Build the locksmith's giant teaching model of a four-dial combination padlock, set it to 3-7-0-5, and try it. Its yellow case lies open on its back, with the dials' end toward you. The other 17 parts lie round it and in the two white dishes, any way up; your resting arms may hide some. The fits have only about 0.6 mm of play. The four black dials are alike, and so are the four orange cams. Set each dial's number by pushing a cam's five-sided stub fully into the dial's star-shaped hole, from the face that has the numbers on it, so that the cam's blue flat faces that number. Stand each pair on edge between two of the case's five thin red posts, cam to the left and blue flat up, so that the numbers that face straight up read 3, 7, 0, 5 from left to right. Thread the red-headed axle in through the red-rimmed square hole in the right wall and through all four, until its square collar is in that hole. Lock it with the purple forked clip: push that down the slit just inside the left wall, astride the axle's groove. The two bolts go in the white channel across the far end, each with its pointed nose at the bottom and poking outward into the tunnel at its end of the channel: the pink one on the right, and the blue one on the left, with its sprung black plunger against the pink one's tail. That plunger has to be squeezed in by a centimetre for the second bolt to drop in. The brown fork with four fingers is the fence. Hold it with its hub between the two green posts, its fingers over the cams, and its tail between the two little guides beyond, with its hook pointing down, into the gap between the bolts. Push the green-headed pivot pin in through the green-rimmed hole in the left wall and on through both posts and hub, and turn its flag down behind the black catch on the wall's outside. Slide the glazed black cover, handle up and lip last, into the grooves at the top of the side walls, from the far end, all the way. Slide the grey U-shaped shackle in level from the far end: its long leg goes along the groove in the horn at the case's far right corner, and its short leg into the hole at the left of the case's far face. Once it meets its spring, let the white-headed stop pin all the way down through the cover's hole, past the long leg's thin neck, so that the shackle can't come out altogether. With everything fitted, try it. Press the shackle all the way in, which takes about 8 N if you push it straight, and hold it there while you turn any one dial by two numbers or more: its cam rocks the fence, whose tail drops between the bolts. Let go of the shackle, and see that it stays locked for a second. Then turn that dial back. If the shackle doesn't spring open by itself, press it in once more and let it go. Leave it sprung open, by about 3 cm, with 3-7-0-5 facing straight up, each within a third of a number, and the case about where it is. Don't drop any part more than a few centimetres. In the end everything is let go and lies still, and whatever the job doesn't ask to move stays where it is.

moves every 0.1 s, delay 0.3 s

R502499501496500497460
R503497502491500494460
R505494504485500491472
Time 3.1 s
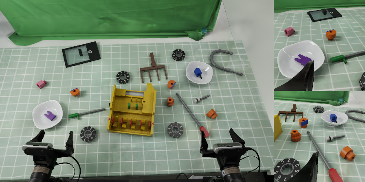C564 R572680301504528596599487500100 L424686300501535594600507496100

R506491506482500488491
R507492510480498486500
R507494512479497486500
R508496515479496487500
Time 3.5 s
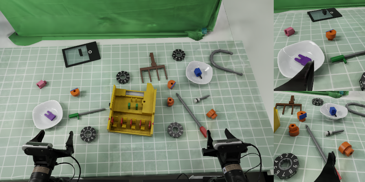C564 R573680302506541591598482502059 L424686300501535594600507496100

R508498516479495487500
R507501519478494490500
R506504521477493492500
R506507523477492493500
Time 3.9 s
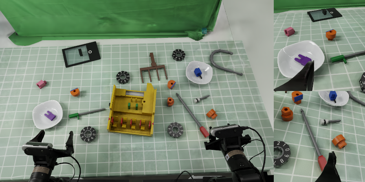C564 R574679306510559580595470510059 L424686300501535594600507496100

R506510524477492494500
R507515524477491495500
R508518525477491497500
R508522525477490498500
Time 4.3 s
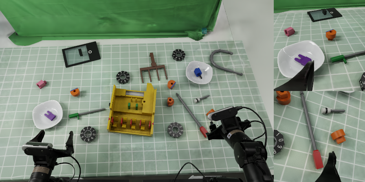C564 R576682313511579561590467527059 L424686300501535594600507496100

R508525525477489500500
R506518516485492500500
R505517513488493501500
R505517511489494502500
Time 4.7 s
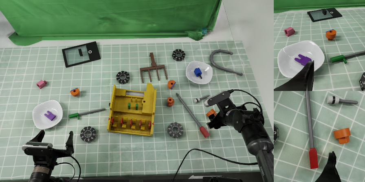C564 R578691321508592538586475545059 L424686300501535594600507496100

R505518512488494502500
R504516511489495502500
R503513508491496502500
R503511506493497502500
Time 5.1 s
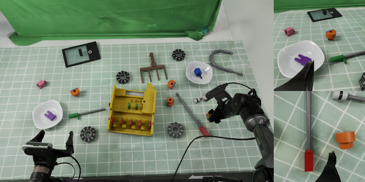C564 R580697324504597525583483554059 L424686300501535594600507496100

R503509505495497502500
R503509505495497501500
R502508504495497501500
R502508504495498501500
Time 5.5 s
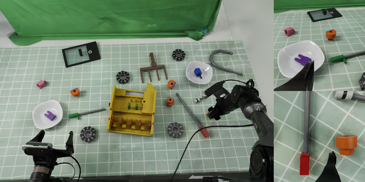C564 R581701327501598518581489558059 L424686300501535594600507496100

R502506503496498501500
R502504502
R501502501
hold
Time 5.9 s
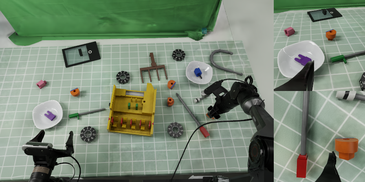C564 R581704328500599514580492560059 L424686300501535594600507496100

hold
hold
hold
hold
hold
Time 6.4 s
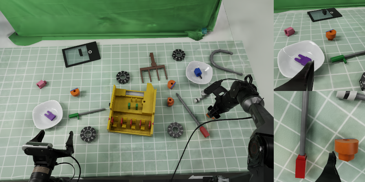C564 R581705328499599513579493561059 L424686300501535594600507496100

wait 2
R500506501
R500512501
R500518502
R500519501
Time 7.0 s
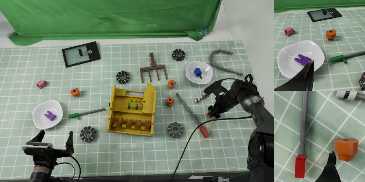C564 R581705328499599512579494561059 L424686300501535594600507496100

R500519500
R500516499
R500514499
R499512499
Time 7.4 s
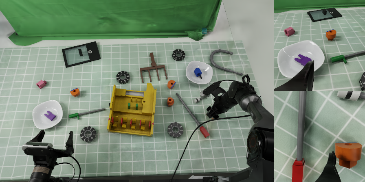C564 R581710329499599511579494561059 L424686300501535594600507496100

R499511499
R499511499
R499511498
R499508498
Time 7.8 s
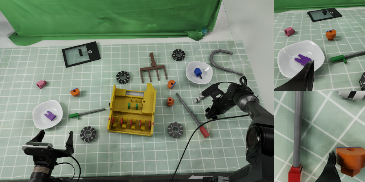C564 R581713329499599512579494561059 L424686300501535594600507496100

R499505498
R499504498
R499503498
R499503498
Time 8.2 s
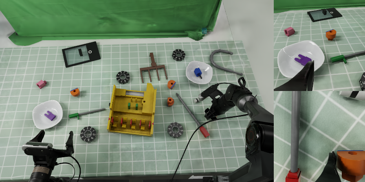C564 R581715329499599512579494561059 L424686300501535594600507496100

R499503498
R499502498500500501460
R499502499500500501460
R499501499500500500460
R500501499500500500461
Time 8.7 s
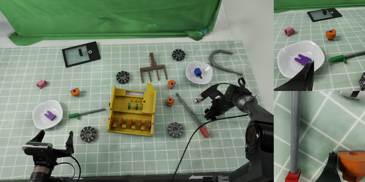C564 R581716329499599512579494561045 L424686300501535594600507496100

R500501499500500500461
R500501499500500500461
hold
hold
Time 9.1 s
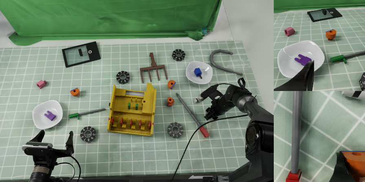C564 R581716329498599512579494561040 L424686300501535594600507496100

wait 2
R499492500 L506489502496502497460
R498483500 L512477504493503493460
R488471502503496502490 L522462510488506489460
R479459506506492503490 L530453514485508486478
R465454513510487505490 L537451520484511485491
R455454516513484506490 L541452524483512484500
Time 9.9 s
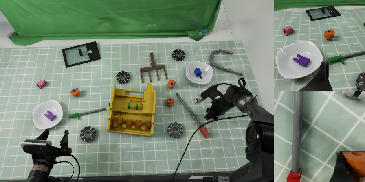C564 R581714328498599511579495561040 L426681301505541591600502494052

R455460514512484506490 L539461525485511486500
R460465513511485506490 L537469523487510487500
R464468512511486505490 L534474522489510489500
R475474509508490504490 L525482515492507492500
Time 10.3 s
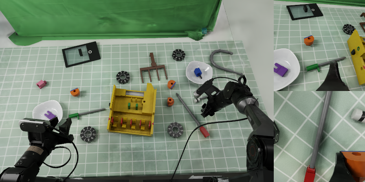C564 R570703331491598520571492570040 L436667307520553582598487485044

R474474509508491504490 L526482516493508492500
R471472510509490504490 L529482519493509491500
R468469511510488505490 L534479523492510491500
R474473509509490504490 L527483517494508492500
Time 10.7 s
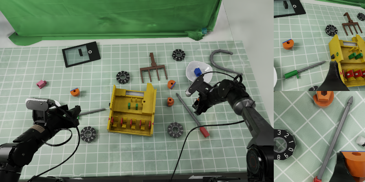C564 R559696334483595527562489578040 L446659313533559574594474479044

R473472508509490504490 L528485517493508492500
R471470508509490504490 L531485520493509491500
R467467510510488505490 L536483524492510490500
R473472508509490505490 L529486518494509492500
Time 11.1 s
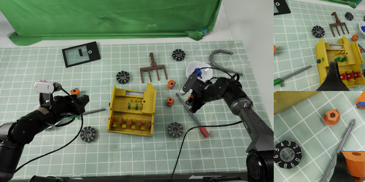C564 R550690336475592531553486584040 L455653321545561565589464473044

R473472508509490505490 L530488517494509492500
R471470508509490505490 L533488519494510491500
R467467510511488505490 L538486523494511490500
R473471507509490504490 L530489517495509492500
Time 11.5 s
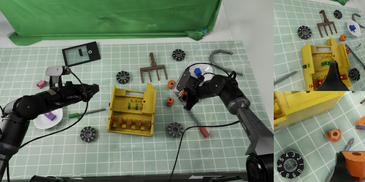C564 R542684338468588535545482587040 L463650328554562557584455470043

R472471507509490504490 L531490517495510492500
R469470508510489505490 L534491518495511491500
R465467509511488506490 L539490522494512489500
R473474506508491505490 L530493515495510491500
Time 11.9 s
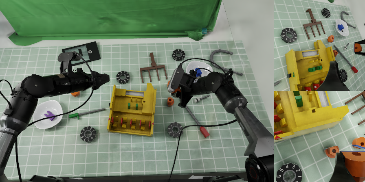C564 R533678340461584538537477590040 L472647335564560548577446466043

R472474507508490505490 L527494511496509492500
R469472509509489505490 L527494511497509492500
R465469510510488505490 L528493512497509492500
R462467509510487506490 L521495507497507494500
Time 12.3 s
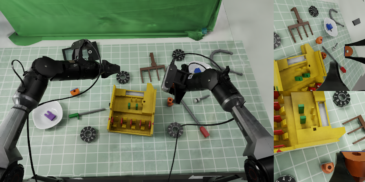C564 R523670342452578540528470591040 L482645342574557537568437462043

R461467508511486506490 L513496501498505496500
R463468507510486506490 L508496497499503498500
R464469506510486505490 L506496496
R466471505509487505490 L506496497
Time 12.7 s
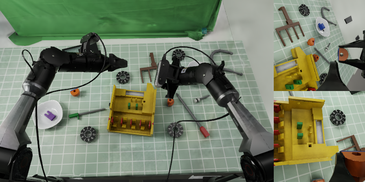C564 R513662345443571541518461591040 L488645346579553531562432461043

R470473504508489505490 L506496497
R474476502507491504490 L505497498
R482481500505493503490 L503498498
R485483500504494503490
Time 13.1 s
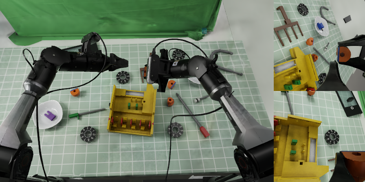C564 R502655348434564540508454588040 L488644346579553531561432460043

R486484500504494503490
R486484500504495503490
R487484500503495502490
R488485499503495502490
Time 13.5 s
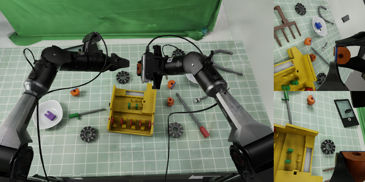C564 R497652348430561538504450587040 L489644345580552530560431459043

R489485499503495502490
R489486498503496502490
R490486498503496502490
R493487498502497502490
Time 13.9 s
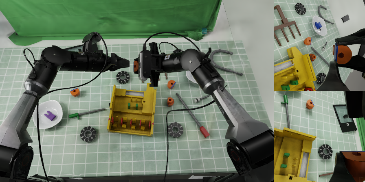C564 R495651349429559537502449586040 L489644345580552530560431460043

R495489498502497502490
R496490497501498502490
R496490497
R497491497
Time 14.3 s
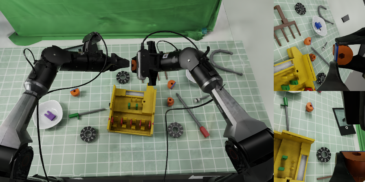C564 R493650349427558536500447585040 L489644345580552530560431460043

R497491498
R497492498
R498494498
R499497499
